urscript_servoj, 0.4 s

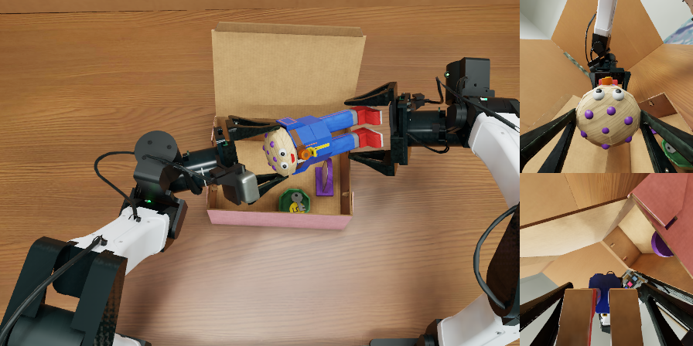R joints -5 103 70 -43 -69 58, 362 -127 187, 18 92 -35, -71 -12 -69, 88. L joints -16 95 35 60 62 44, 311 5 222, 20 -98 0, -70 -15 -69, 77. Camera 23 42 902, 35 -1 -94, -3 -100 0
servoj([-0.0788, 1.7956, 1.2209, -0.7541, -1.2045, 1.0119]) # right
rq_move(1) # right
servoj([-0.2720, 1.6516, 0.6022, 1.0391, 1.0888, 0.7714]) # left
rq_move(32) # left

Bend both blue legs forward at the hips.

servoj([-0.0680, 1.7651, 1.2131, -0.7538, -1.2107, 1.0339]) # right
rq_move(0) # right
rq_move(150) # left
